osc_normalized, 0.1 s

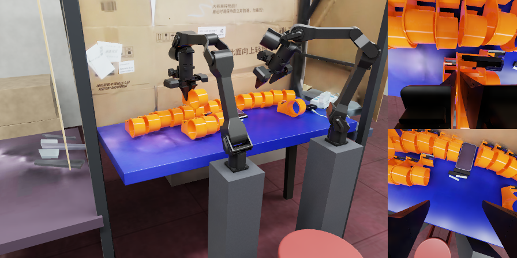R 220 -22 208, 51 14 -85, 29 -96 2, 86. L 361 262 144, -3 0 -100, 19 -98 -1, 2. Camera -813 751 573, 83 -37 -41, -41 -91 -1

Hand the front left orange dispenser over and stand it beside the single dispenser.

[0.000, 0.000, 0.000, 0.000, 0.000, 0.000, -1.00, -0.008, -0.181, -0.002, 0.005, 0.003, 0.022, 1.00]
